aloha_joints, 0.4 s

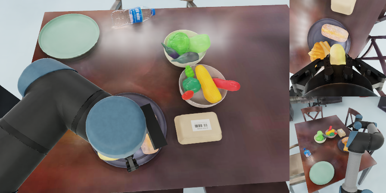R joints -216 -52 70 -101 -85 -55, 658 -287 120, -6 14 -99, 32 -93 -15, 47. Camera 702 -400 630, 4 45 -89, 100 -6 1
[-3.769, -0.915, 1.226, -1.757, -1.491, -0.966, 0.55]

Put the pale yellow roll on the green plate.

[-3.770, -0.932, 1.196, -1.719, -1.492, -0.966, 0.08]
